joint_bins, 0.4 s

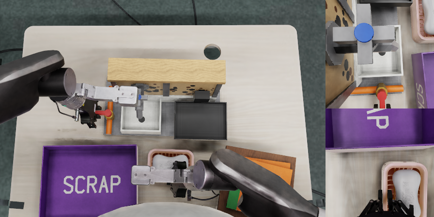R joints 12 33 -60 -109 -21 53 48, 224 -24 37, 5 34 -94, 100 -4 3, 10. L joints -79 36 122 -79 -36 24 -37, 401 172 60, -1 -21 -98, -100 6 0, 16. Camera 145 -1 1092, 25 0 -97, -1 -100 0

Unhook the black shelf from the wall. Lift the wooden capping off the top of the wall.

131 130 129 124 129 132 134 85 122 132 128 120 128 133 126 254
